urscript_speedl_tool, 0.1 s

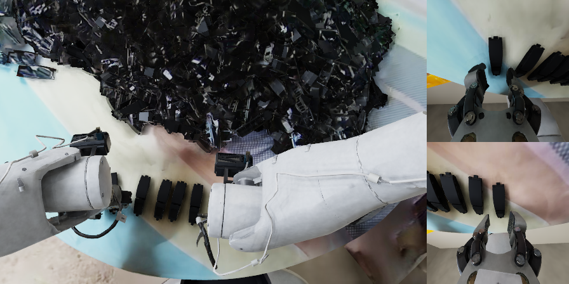R 43 839 45, -1 100 0, 100 1 -6, 41. L -201 844 89, 0 100 0, 99 0 11, 40. Camera 863, 0 97 25, 100 0 0

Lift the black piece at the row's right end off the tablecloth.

speedl(in_tool([-0.008, -0.001, 0.023, 0.00, 0.00, 0.00]), a=5) # right
rq_move(170) # right
speedl(in_tool([0.011, 0.002, -0.151, 0.00, 0.03, 0.03]), a=5) # left
rq_move(170) # left
